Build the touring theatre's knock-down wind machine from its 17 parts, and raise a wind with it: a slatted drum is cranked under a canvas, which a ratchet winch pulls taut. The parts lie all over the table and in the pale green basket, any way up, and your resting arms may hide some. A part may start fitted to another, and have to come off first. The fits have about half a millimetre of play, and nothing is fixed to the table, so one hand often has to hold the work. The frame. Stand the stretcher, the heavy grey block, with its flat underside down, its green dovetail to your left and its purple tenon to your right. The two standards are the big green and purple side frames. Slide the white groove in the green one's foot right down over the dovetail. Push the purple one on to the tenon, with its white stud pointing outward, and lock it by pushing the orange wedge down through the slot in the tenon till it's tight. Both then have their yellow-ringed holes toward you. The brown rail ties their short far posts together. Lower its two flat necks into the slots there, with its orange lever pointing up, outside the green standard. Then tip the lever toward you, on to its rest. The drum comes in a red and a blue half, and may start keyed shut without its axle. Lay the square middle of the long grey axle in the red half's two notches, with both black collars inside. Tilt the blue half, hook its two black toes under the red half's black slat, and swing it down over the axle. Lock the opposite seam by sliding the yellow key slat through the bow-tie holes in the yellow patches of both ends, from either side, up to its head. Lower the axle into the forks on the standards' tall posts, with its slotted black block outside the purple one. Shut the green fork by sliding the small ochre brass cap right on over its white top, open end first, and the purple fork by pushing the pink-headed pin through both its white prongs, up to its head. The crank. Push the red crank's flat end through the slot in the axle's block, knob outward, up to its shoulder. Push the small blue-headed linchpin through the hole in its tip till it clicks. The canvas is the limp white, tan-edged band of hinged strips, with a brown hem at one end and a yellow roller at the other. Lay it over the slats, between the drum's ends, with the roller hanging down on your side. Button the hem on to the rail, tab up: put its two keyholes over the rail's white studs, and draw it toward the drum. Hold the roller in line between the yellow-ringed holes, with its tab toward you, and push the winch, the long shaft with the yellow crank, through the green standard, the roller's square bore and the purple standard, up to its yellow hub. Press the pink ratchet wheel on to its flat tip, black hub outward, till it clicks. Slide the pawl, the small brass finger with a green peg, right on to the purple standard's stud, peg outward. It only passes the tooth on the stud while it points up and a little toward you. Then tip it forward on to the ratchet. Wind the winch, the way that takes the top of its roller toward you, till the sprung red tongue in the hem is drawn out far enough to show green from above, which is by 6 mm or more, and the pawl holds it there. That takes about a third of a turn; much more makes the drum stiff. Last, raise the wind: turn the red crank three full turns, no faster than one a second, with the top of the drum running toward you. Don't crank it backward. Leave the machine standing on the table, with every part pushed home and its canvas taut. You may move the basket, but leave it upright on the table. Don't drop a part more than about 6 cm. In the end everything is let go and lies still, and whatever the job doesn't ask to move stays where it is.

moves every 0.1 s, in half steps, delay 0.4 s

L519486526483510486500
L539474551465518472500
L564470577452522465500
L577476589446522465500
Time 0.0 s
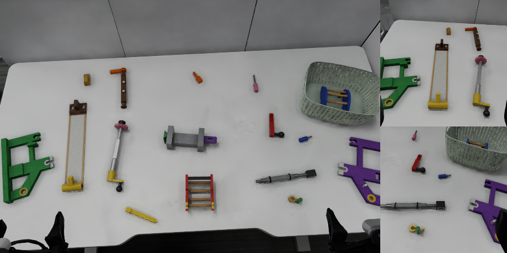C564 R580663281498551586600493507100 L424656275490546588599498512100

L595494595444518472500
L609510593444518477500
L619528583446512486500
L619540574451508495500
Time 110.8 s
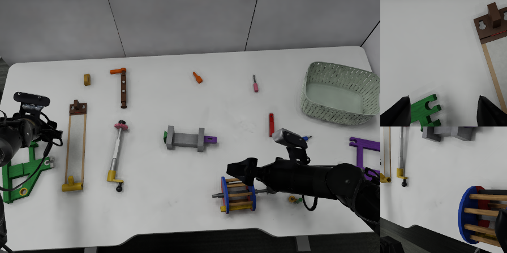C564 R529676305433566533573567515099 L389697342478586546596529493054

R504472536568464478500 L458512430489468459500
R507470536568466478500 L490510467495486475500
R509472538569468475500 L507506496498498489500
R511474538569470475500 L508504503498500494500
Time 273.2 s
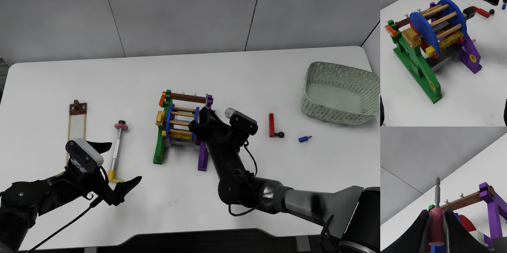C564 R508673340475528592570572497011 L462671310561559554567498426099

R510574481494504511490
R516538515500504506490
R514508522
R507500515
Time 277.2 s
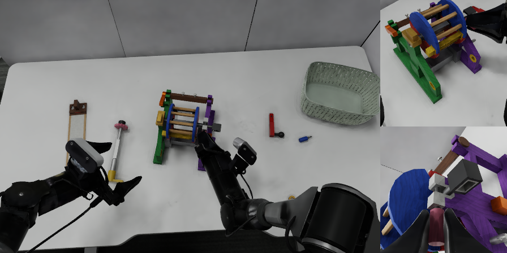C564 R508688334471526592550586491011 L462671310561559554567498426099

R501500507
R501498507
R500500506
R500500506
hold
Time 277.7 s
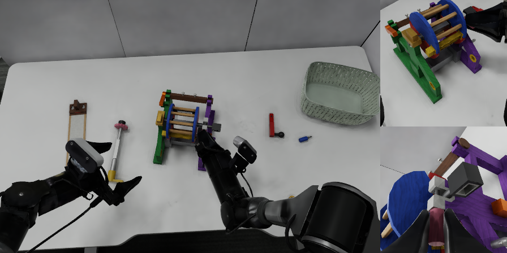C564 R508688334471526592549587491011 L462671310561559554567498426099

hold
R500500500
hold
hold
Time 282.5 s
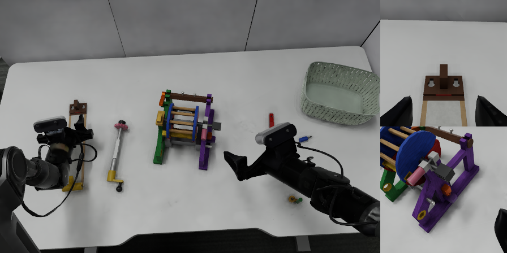C564 R530676320443554562581523555099 L412707355492542590600499510051

R499494498504494499500
R503496503
R503496503
R501494504
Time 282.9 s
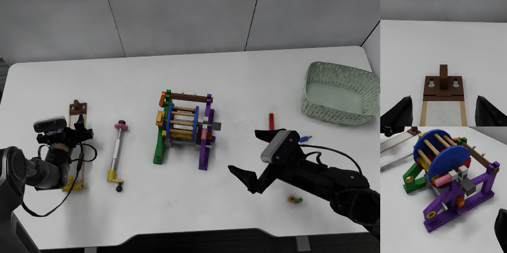C564 R529671314429546553561503579099 L412707355492542590600499510051

R500494503
R500496503
R500496503
R500496503
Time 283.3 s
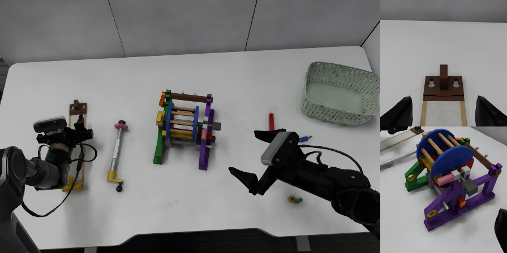C564 R529671314429546553561502579099 L412707355492542590600499510051

hold
hold
hold
hold
hold
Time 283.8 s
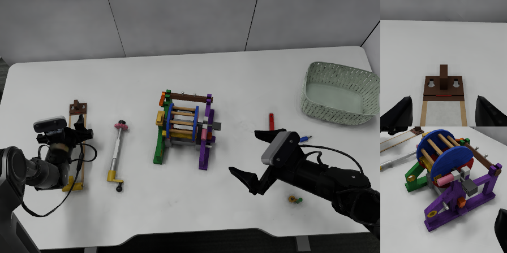C564 R529671314429546553561503579099 L412707355492542590600499510051

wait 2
L500508521500500500481
L497518542500500500481
L496526559499500498492
L497530558
L500526540
L500524534
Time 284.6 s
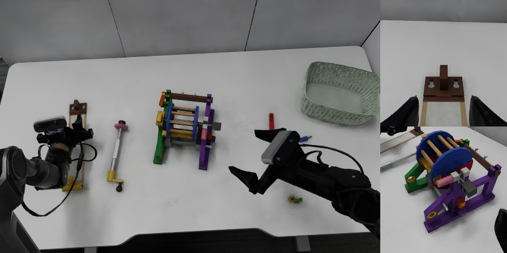C564 R529671314429546553561503579099 L412707356492542591600499510037

L503522531
L503520531
L505518527
L507518523
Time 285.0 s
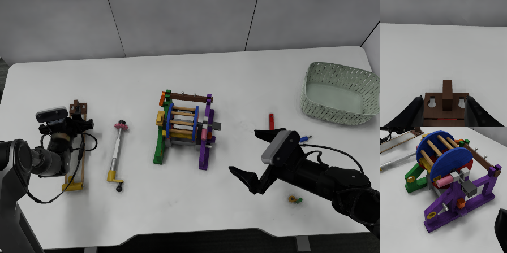C564 R529671314429546553561503579099 L410710364491541591599499510032

L507518520
L507516518
L506514519
L506514519
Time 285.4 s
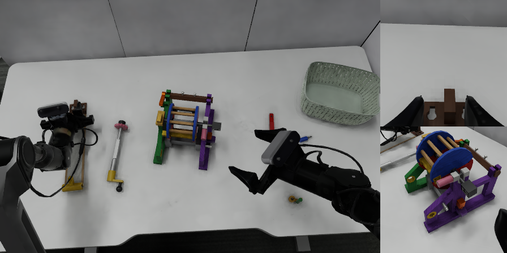C564 R529671314429546553561503579099 L409712369491542590599499510032

L506512516
L508510509
L508510506
L507508505
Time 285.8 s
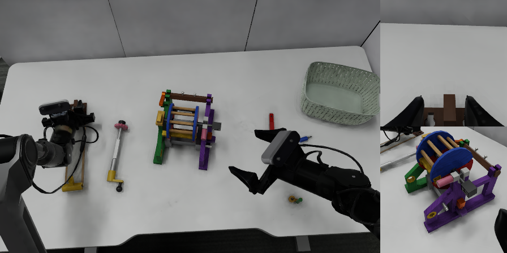C564 R529671314429546553561503579099 L409714371491542590599499510032

L507508505
L508508503
L507506502
L504504502500500500468
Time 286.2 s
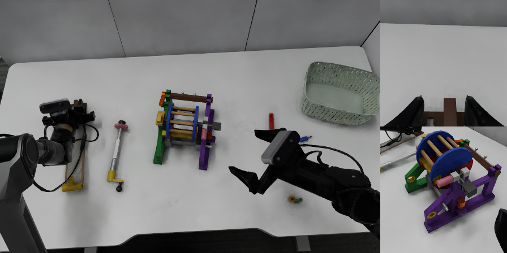C564 R529671314429546553561503579099 L409714372491542590599499510032

L500502503500498500468
L498500501500498500484
L498500501501498502492
L500500500501500502492
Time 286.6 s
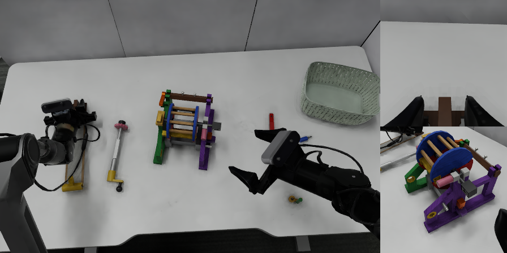C564 R529671314429546553561503579099 L410715373492543590600499509024

L500500500501500502492
hold
hold
hold
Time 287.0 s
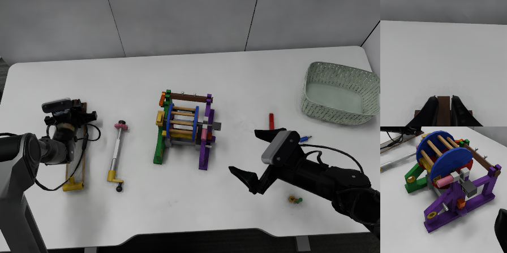C564 R529671314429546553561503579099 L410715373491543590599498510010

hold
hold
L502472493497502497491
L502444487495502491491
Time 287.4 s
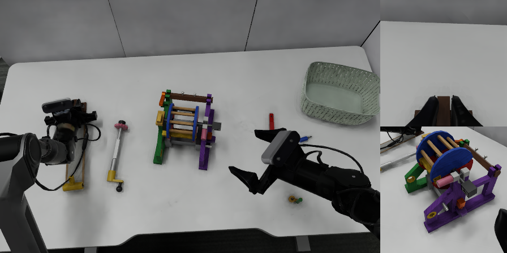C564 R529671314429546553561503579099 L410715373491542590599499511010

L505414466490504485491
L508396451486506480491
L509394437480502483491
L511396433477498485491
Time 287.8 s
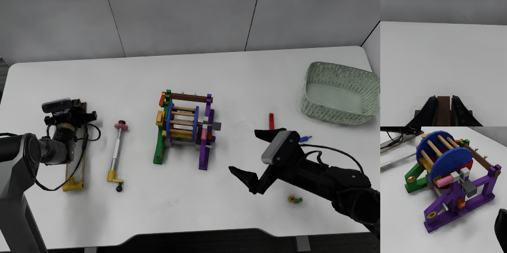C564 R529671314429546553561503579099 L410714373492543590599498510010

L508400427475490492491
L502402422476484497491
L501408418477478501491
L504412415476476502491
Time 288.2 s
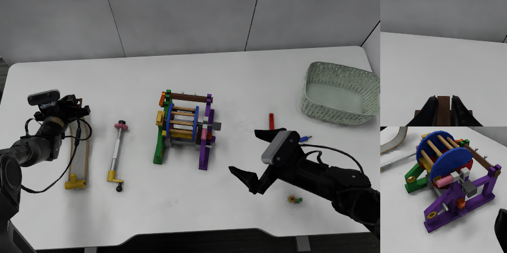C564 R529671314429546553561503579099 L413697366498550587599489508010

L505416411478472505491
L504414410481466506491
L495406412490462506491
L487402411495460510491
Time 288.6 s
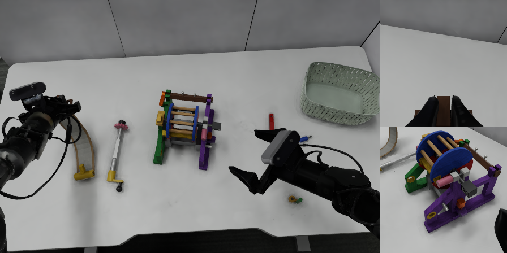C564 R529671314429546553561503579099 L414680354492560579598489518010

L494406407505466506491
L502410404514470504491
L505414401521474500491
L504420397524476498491
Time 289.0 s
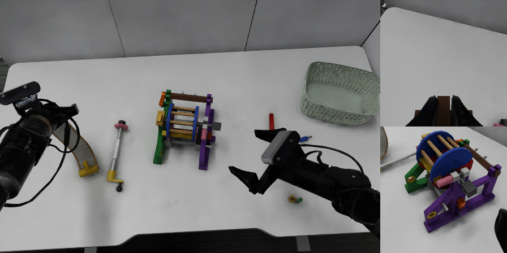C564 R529671314429546553561503579099 L416666340478568570594495534010

L488424394530474492491
L474424393536472487491
L497426447530488492491
L528426502523506502491
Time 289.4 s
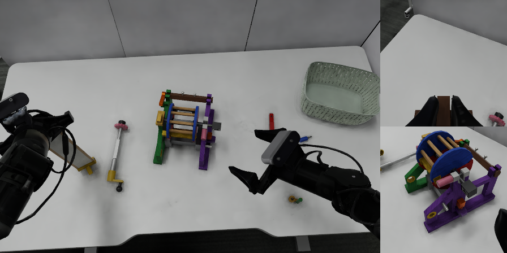C564 R529671314429546553561503579099 L419652325468563571588492547010

L550434534515516508491
L561444543511520509491
L550458536508516509491
L553468534506516510491
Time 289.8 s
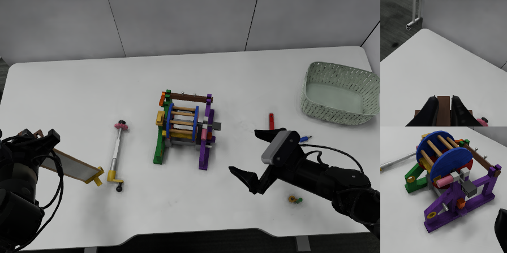C564 R529671314429546553561503579099 L421640311466552578583478551010

L561474537508520512491
L560476536506518510491
L566480533508520509491
L570482532506520510491
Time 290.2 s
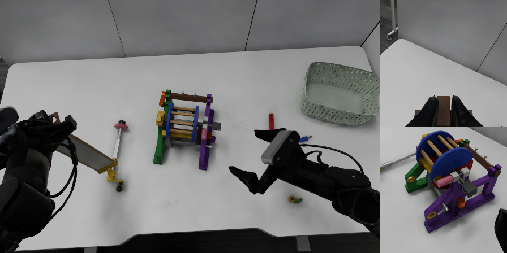C564 R529671314429546553561503579099 L431633318474548584589478540010

L564484529508518509491
L568484526508518509491
L573486524507520508491
L569486522507518508491
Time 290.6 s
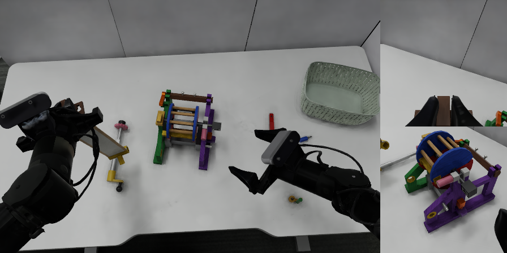C564 R529671314429546553561503579099 L443632324482547587594483529010

L572488520507520508491
L575490517507520508491
L568490515508518506491
L571492512508520506491
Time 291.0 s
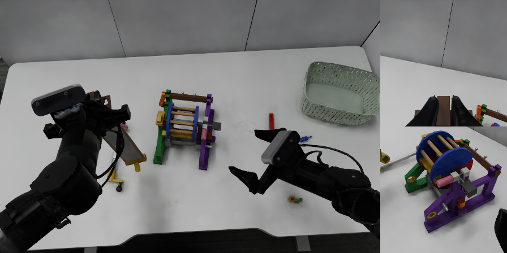C564 R529671314429546553561503579099 L457632328492545589598487516010

L576492511509520508491
L572492510508518506491
L571494505508518506491
L566496504507516505491
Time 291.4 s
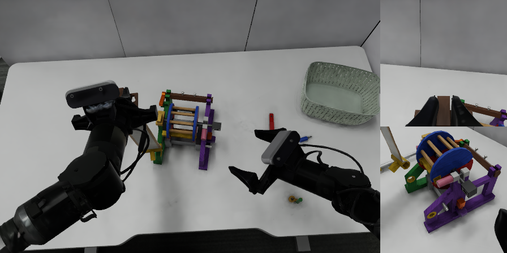C564 R529671314429546553561503579099 L468633330500544590599490506010

L561496503507516505491
L545492503505510503491
L527500503504506505491
L514506504
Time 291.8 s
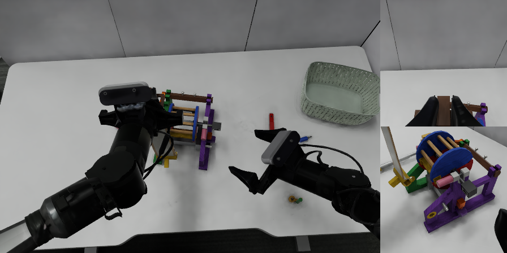C564 R529671314429546553561503579099 L481635331508544590600493494010

L508510503503502503491
L505512503
L504512502501502504491
L504512502
